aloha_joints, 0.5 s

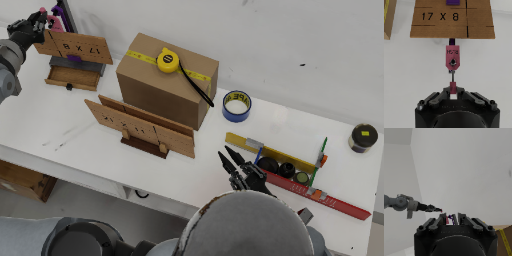R joints -68 59 -17 101 43 24 -27, 362 95 279, 44 83 33, 89 -37 -26, 23. L joints 143 -16 -90 -92 95 -5 1, 546 662 345, 93 15 -34, -17 99 -2, 13. Camera -80 18 1300, 42 15 -90, 34 -94 0
[2.491, -0.284, -1.576, -1.613, 1.651, -0.082, 0.017, 0.13, -1.182, 1.026, -0.292, 1.756, 0.744, 0.426, -0.472, 0.23]

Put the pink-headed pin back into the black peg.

[2.492, -0.260, -1.559, -1.594, 1.638, -0.067, 0.024, 0.06, -1.182, 1.026, -0.292, 1.756, 0.744, 0.426, -0.472, 0.23]
